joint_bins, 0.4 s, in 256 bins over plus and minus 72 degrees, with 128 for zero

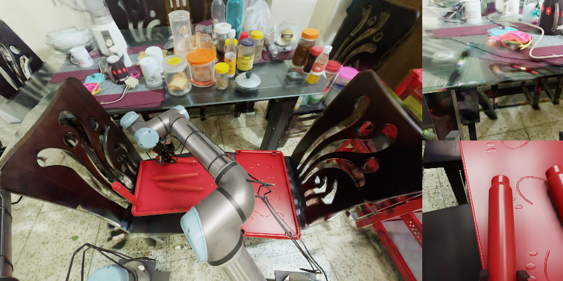R joints 133 -35 36 -72 -106 -40, 514 224 131, -4 -41 -91, -100 8 0, 27. L joints 139 -100 113 -150 -130 -148, 374 703 436, 85 1 -52, 0 -100 -2, 87. Camera 61 -20 909, 60 6 -80, 6 -100 -3

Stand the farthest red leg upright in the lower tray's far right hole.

128 127 123 133 128 128 1 128 128 128 128 128 128 254
